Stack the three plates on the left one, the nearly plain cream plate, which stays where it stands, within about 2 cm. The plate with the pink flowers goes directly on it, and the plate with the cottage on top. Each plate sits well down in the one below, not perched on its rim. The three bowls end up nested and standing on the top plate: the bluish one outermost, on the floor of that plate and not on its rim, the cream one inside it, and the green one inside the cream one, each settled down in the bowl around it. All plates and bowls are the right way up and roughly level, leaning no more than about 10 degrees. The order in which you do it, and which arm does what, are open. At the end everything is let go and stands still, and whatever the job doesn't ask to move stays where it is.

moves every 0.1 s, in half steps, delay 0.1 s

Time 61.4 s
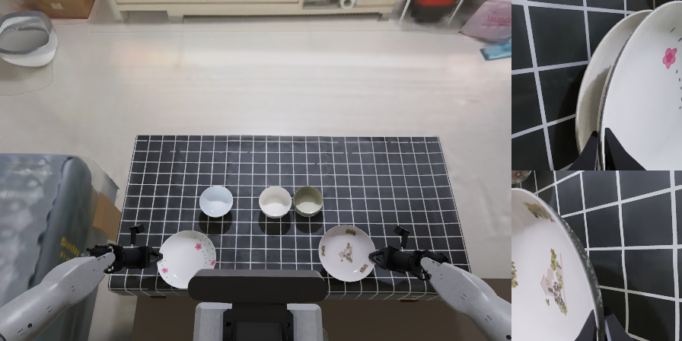C563 R588810328440573532576565492006e653710227 L416815329560577521579440490005e344713236

R432476502500492500495 L500516500
R444482503 L504512499
R440484502500496502495 L504506499
R436490501498496500495 L502504500
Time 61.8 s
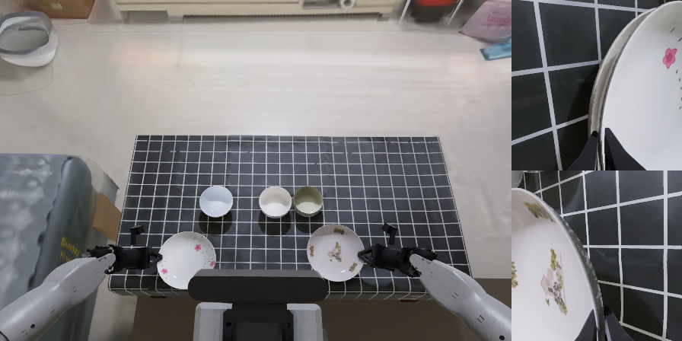C563 R577807329440574530577564494006e651715227 L415818329560577521580440491005e344715235

R424484503500494500495 L502504502
R413482504501494504495 L502502500500500500514
R417488505 L504502501500500500508
R419492508502496502495 L502504498500500502506
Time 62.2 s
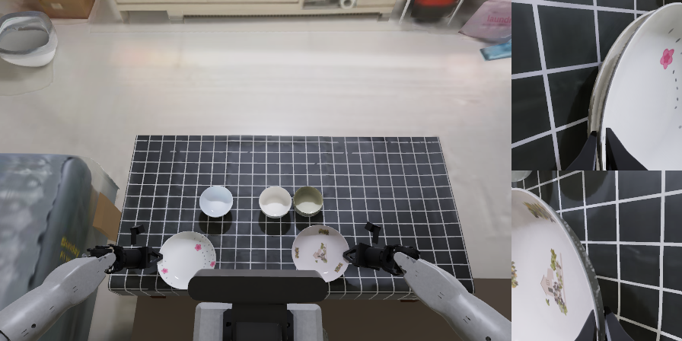C563 R563806328440575527578563496006e647724227 L416817329561576522579439490014e345715235

R444492505 L496508497
R442492504502496502495e484530517 L497508495
R434496505500496500495e479538522 L499506494
R426490511 L499504494
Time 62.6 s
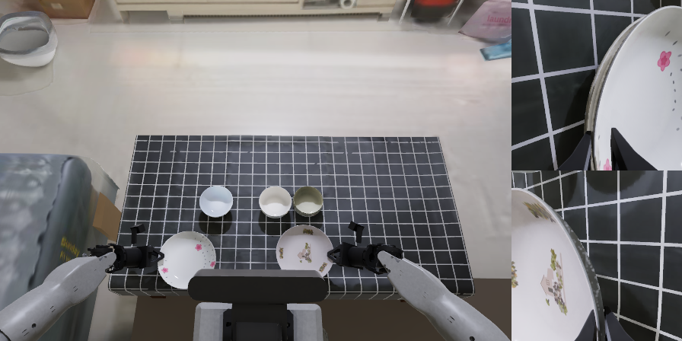C563 R552806328439575525577564498006e643732228 L416817330561576522579440490014e345715236

R442484513 L499504496
R437486507501496504495 L498500498
R433496500e473540523 L495498497e494486507
R423496505500496498495e465546530 L495496497e494484509
